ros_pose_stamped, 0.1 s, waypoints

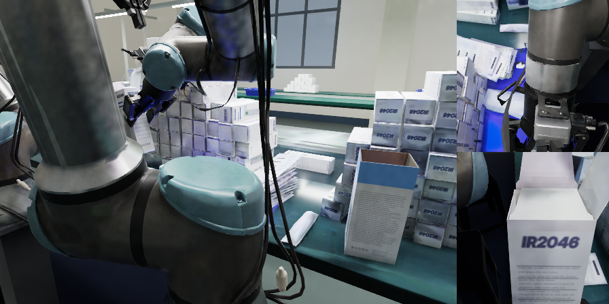R 257 120 210, 7 71 -70, 100 -8 1, 48. L 260 94 443, 0 -34 -94, -100 0 0, 6. Camera -245 -486 347, 80 53 -29, 55 -84 0
right_pose: {position: {x: 0.2567, y: 0.1195, z: 0.2102}, orientation: {x: -0.679, y: -0.625, z: -0.286, w: 0.258}}
right_gripper: {position: 0.0479}
left_pose: {position: {x: 0.2595, y: 0.0940, z: 0.4434}, orientation: {x: 0.696, y: -0.697, z: 0.123, w: 0.122}}
left_gripper: {position: 0.0056}

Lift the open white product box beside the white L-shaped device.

right_pose: {position: {x: 0.2143, y: 0.0756, z: 0.2594}, orientation: {x: -0.683, y: -0.662, z: -0.223, w: 0.213}}
right_gripper: {position: 0.0471}
left_pose: {position: {x: 0.2596, y: 0.0943, z: 0.4437}, orientation: {x: 0.695, y: -0.696, z: 0.128, w: 0.127}}
left_gripper: {position: 0.0061}
